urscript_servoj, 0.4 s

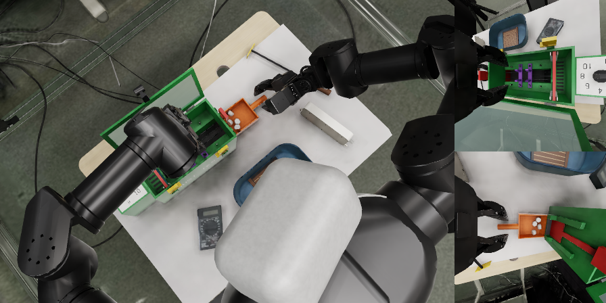R joints -38 -65 85 -92 -8 7 15, 378 -290 27, 35 35 -87, 94 -8 34, 38. L joints -78 16 -95 -96 -132 -67 26, 391 -48 183, -1 -22 -98, 100 -6 0, 52. Camera 153 42 1222, 14 -12 -98, -66 -75 0
servoj([-0.6619, -1.1312, 1.4866, -1.6001, -0.1482, 0.1306, 0.2565]) # right
rq_move(150) # right
servoj([-1.3655, 0.2876, -1.6650, -1.6743, -2.3116, -1.1620, 0.4498]) # left
rq_move(110) # left

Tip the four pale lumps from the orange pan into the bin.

servoj([-0.6599, -1.1112, 1.4894, -1.5816, -0.1412, 0.1306, 0.2524]) # right
rq_move(250) # right
rq_move(106) # left
